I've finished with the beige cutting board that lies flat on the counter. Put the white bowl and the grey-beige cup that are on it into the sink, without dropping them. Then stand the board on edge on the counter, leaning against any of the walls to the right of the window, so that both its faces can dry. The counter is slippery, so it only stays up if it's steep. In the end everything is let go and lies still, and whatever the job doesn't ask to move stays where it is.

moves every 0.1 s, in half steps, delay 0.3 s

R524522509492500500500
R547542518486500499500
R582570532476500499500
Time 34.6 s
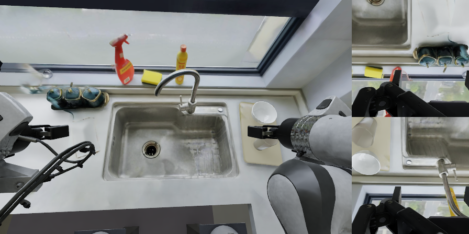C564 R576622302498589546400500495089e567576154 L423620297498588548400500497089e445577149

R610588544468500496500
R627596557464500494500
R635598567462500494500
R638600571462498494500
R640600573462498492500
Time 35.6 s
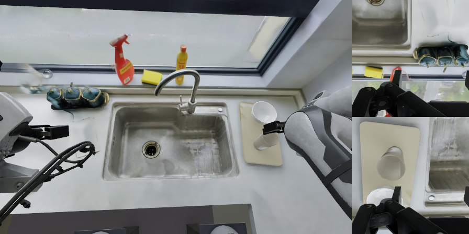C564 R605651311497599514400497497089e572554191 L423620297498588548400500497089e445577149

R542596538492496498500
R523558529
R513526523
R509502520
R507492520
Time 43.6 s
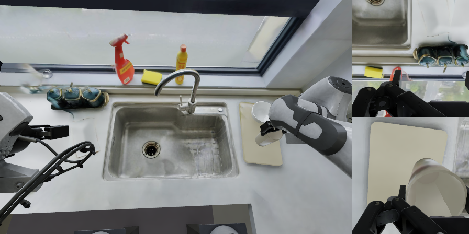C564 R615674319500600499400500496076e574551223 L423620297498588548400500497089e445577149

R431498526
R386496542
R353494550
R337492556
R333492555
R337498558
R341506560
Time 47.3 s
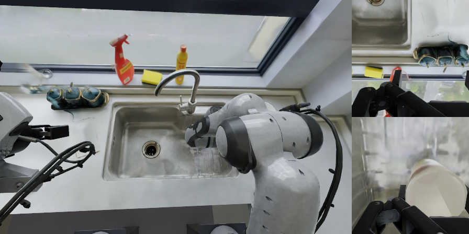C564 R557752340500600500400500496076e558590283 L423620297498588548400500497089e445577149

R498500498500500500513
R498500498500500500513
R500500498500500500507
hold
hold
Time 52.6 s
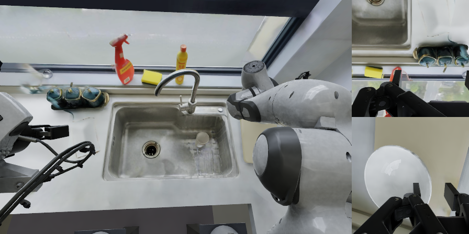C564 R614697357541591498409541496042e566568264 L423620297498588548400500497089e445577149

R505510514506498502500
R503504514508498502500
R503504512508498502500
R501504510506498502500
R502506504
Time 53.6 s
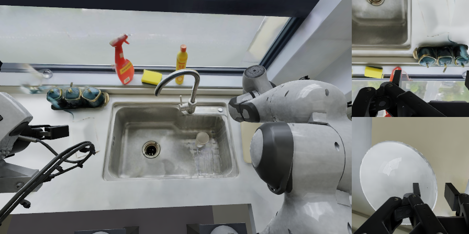C564 R617701359541591501409541496042e567571268 L423620297498588548400500497089e445577149

R496500496
R498498496
R500498496
R500498496
R500498496
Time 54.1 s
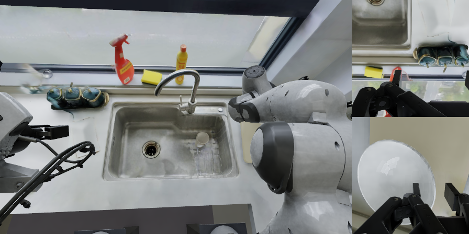C564 R616701359540591501409540496042e567571268 L423620297498588548400500497089e445577149

R498498498
R498496498
R498496498
R498496498
R498496498
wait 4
R500500500500500500460
R500500500500500500460
R500500500500500500461
R500500500500500500471
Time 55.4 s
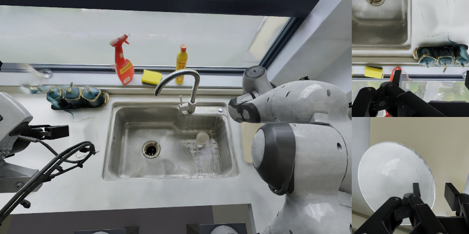C564 R616701359540592501409540496041e567570267 L423620297498588548400500497089e445577149

R500500500500500500480
R500500502500500500489
R500502500500502502495
R498506500
R498506500
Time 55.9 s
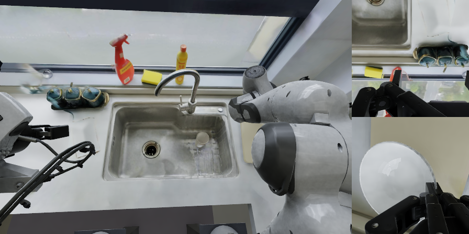C564 R616700359540591501409540496005e567570267 L423620297498588548400500497089e445577149

R498506500
R498506500
R498506500
R498506500
R494476498
R490444495
R473430487
R459420476
R467432476
R477448477
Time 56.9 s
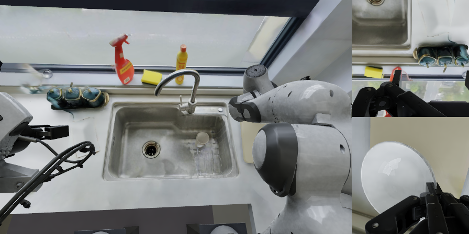C564 R615699359539592502408539497004e567569266 L423620297498588548400500497089e445577149

R491464483
R501474488
R503476490
R504476494
R504476496
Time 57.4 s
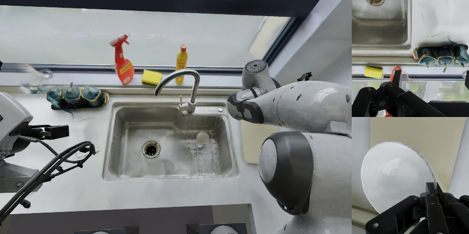C564 R610693357538592502408538497004e567565261 L423620297498588548400500497089e445577149

R504480496
R504488498
R506496498
R506500498
R504502500
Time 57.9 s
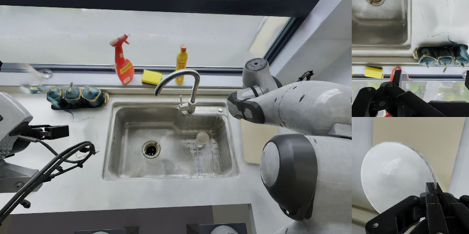C564 R610690356539592501408539497004e567564259 L423620297498588548400500497089e445577149

R502502502
hold
hold
hold
hold
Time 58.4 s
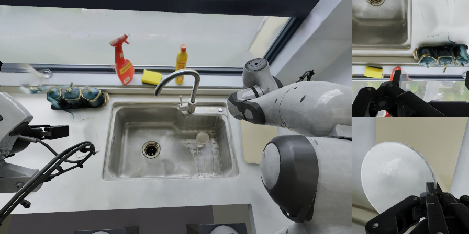C564 R611689356540592501408540497004e566564259 L423620297498588548400500497089e445577149

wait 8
R465502486
R429500470500498498496
R385498448
R352494428500500498496
R336486411
R335480403
R341478400500500500496
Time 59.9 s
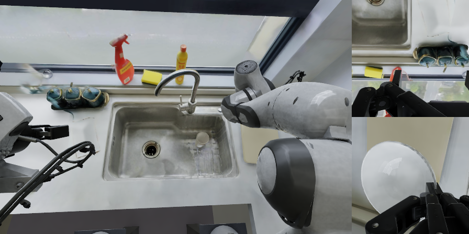C564 R598691353541591502409541496004e563562256 L423620297498588548400500497089e445577149

R347478400
R349480402498500498496
R351482404
R351484406498502496496
R351486406
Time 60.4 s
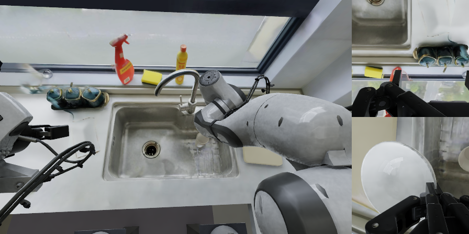C564 R569690341542591502409542496004e558558247 L423620297498588548400500497089e445577149

R351504406
R353520408496504500496
R374564417494504500496
R395602430494504500496
R434646451492504500496
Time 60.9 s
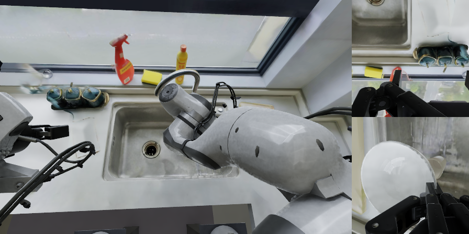C564 R536690325544590505410544496004e551557242 L423620297498588548400500497089e445577149

R458674470494504502496
R478690491494504502496
R488694503
R491694510
R493694514
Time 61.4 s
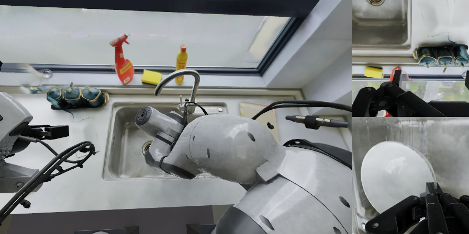C564 R523711315545589503411545496004e541564250 L423620297498588548400500497089e445577149

R493684514
R493676514
R491640514
R491610514
R491576512
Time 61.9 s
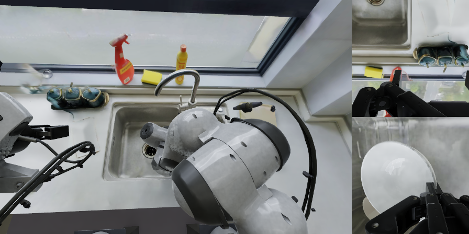C564 R523741314544590501410544496004e530581266 L423620297498588548400500497089e445577149

R491554512
R493534510
R496520506
R498512504
R498508502
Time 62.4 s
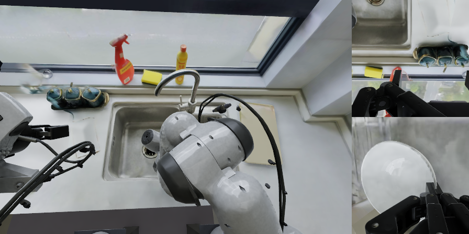C564 R523758315545589501411545496004e524595273 L423620297498588548400500497089e445577149

R498508500
R498508500
R498508498
R500506498
R500504500
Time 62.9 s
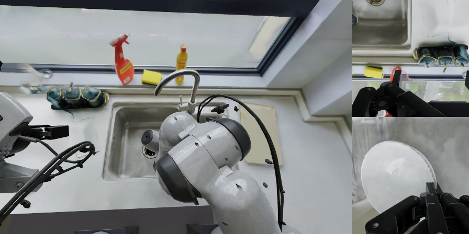C564 R522759316545589501411545496004e523597274 L423620297498588548400500497089e445577149

hold
hold
hold
hold
hold
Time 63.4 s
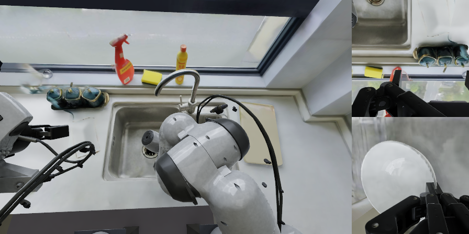C564 R522760316544590501410544496004e523597274 L423620297498588548400500497089e445577149

hold
R500500498500500500540
R500500498500500500540
R500500498500500500540
R500500498500500500540
R500500498500500500540
R500500498500500500540
R500500498500500500540
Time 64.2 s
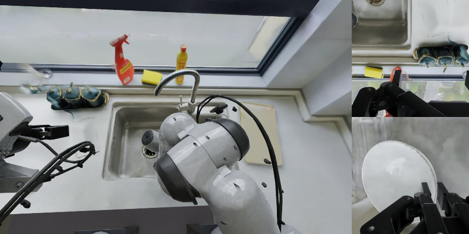C564 R522760316544590501410544496027e523597274 L423620297498588548400500497089e445577149

R500500498500500500535
R500500498500500500526
R500500498500500500517
R500500498500500500509
hold
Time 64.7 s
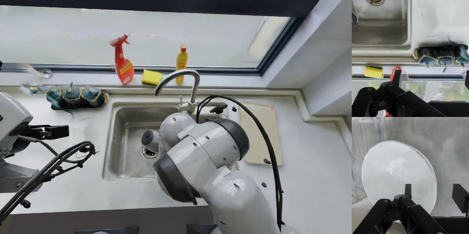C564 R522760316544590501410544496067e523597274 L423620297498588548400500497089e445577149

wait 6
R494464500
R488430499
R504382502503512510500
R522342503503524518500
R548316501503536528500
R566306499502542538500
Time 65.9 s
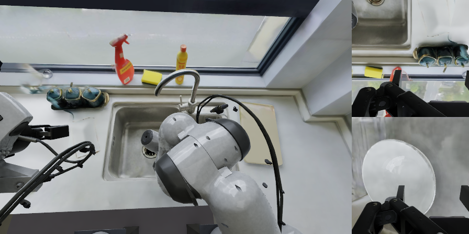C564 R521758317544590503410544497080e524594272 L423620297498588548400500497089e445577149

R574308496502542544500
R573312492504542546500
R579320492506544544500
R581328492508544542500
R602354495508546536500
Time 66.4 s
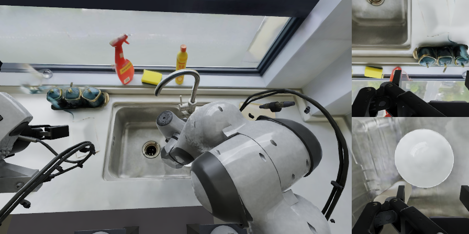C564 R531726322525597498406525524080e543571261 L423620297498588548400500497089e445577149

R622376496508548530500
R644416498505550520500
R656446498501550514500
R662472500497552510500
R662486504498552508500
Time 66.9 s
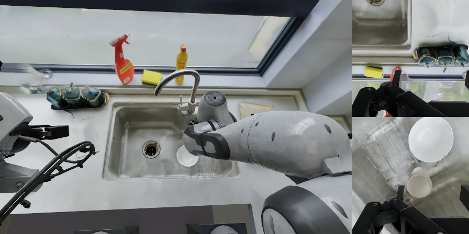C564 R551701326504600501417503556080e561556244 L423620297498588548400500497089e445577149

R662492508496552506500
R661492516496552506500
R661494524496554506500
R663498529496558506500
R663502533496558506500
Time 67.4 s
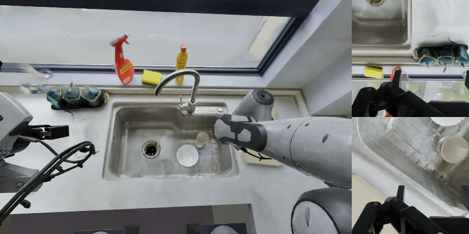C564 R581698326502600502439500579080e568555240 L423620297498588548400500497089e445577149

R662506535496558506500
R664506535494558506500
R664508537494558506500
R666508539496556506500
R666510541496554506500
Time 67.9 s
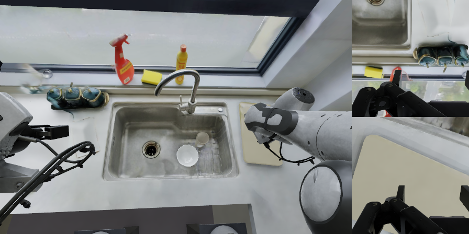C564 R616697329502600502474498597080e575558246 L423620297498588548400500497089e445577149

R662524539496544506500
R656538536496534508500
R629548531498522508500
R605552528498512508500
R561540525498502508500
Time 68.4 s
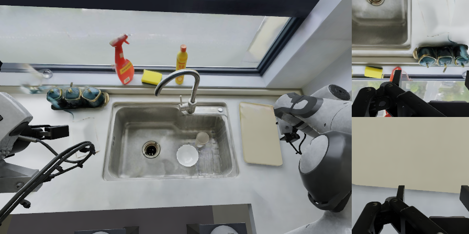C564 R645697332504600501504499600080e583564256 L423620297498588548400500497089e445577149

R527524525499496510500
R503510524499494510500
R493502522501494512500
R491500518501496512500
R489500515501496512500
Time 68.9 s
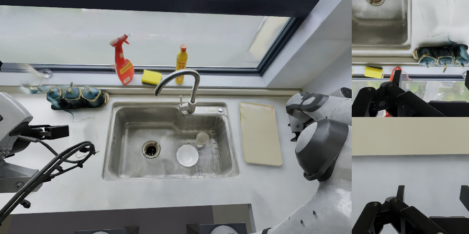C564 R662705334505600499513500599080e590573265 L423620297498588548400500497089e445577149

R493502512502496508500
R498502506502496506500
R500504502
hold
hold
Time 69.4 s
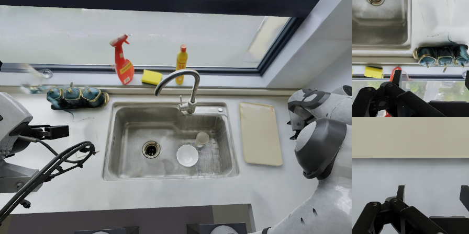C564 R661704336500600500511500599080e591574265 L423620297498588548400500497089e445577149

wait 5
R498524500
R496552500
R488572499
R484586503
R470566506
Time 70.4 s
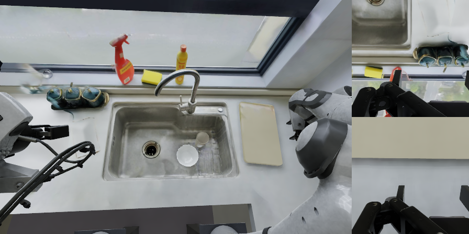C564 R660706336499600500511501599080e592575266 L423620297498588548400500497089e445577149

R454540508502496494500
R437516509504492494500
R424500506504488494500
R412494503504486494500
R402492497502484496500
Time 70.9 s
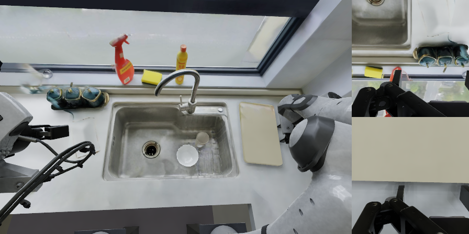C564 R655717336497600498509502600080e592579270 L423620297498588548400500497089e445577149

R422490492502488496500
R429488488502488496500
R439488487502488494500
R443488485502488494500
R451490485502490494500
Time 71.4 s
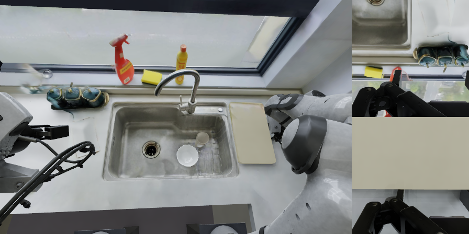C564 R642719340498600499502501600080e587577271 L423620297498588548400500497089e445577149

R455490486500490494500
R461490486500492494500
R465490486500492494500
R467490486502492494500
R469490486502492494500
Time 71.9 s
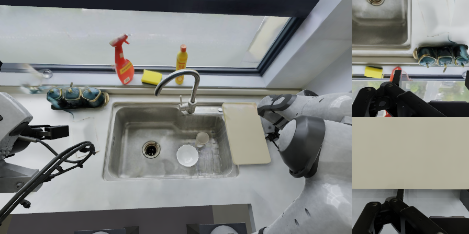C564 R634718340498600499497501600080e584575269 L423620297498588548400500497089e445577149

R469490486502492494500
R469490486500492496500
R473490487500494496500
R479492485500494494500
R485492485500496494500
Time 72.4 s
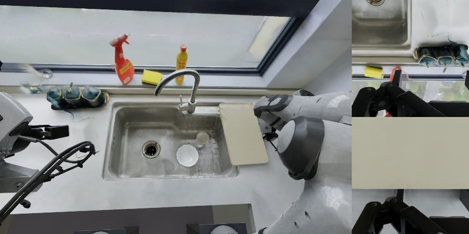C564 R630718340498600499494501600080e583574269 L423620297498588548400500497089e445577149

R487492485500496494500
R487492483500496494500
R487492483500496494500
R489492485
R491492489
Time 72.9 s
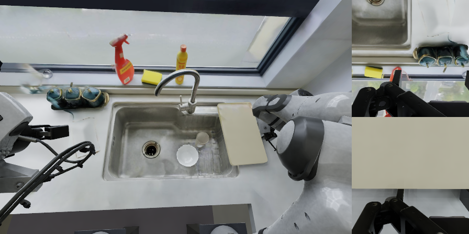C564 R629718340498600499493501600080e582574269 L423620297498588548400500497089e445577149

R496494494
R502496498
R506500500
R508502502
R508502502
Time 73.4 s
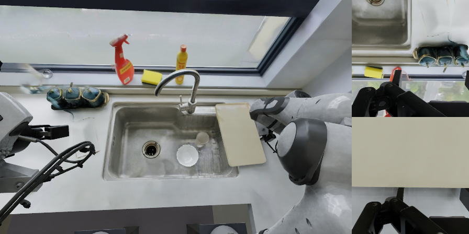C564 R626717338500600499491501600080e581572267 L423620297498588548400500497089e445577149

R508502502
R508502502
R506502502
R504502504
R504502504
R502502504
R502502504
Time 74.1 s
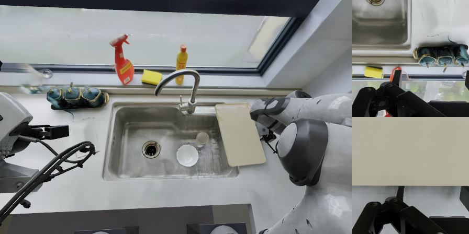C564 R627717338500600499492501600080e581572267 L423620297498588548400500497089e445577149

R502502504
R502502504
R504502504
R502502504
R502504502
R502504502
R502504500
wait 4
